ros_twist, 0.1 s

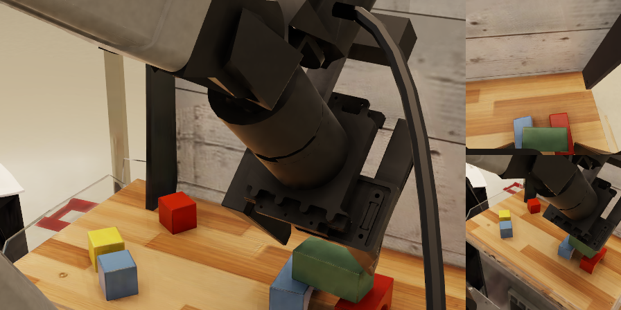R 274 -63 72, 70 -8 -71, -11 -99 0, 74. Camera -205 -241 390, 80 43 -42, 48 -88 0

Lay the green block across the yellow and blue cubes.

twist: {linear: {x: 0.015, y: -0.004, z: -0.021}, angular: {x: 0.00, y: 0.00, z: 0.00}}
gripper: {position: 0.074}
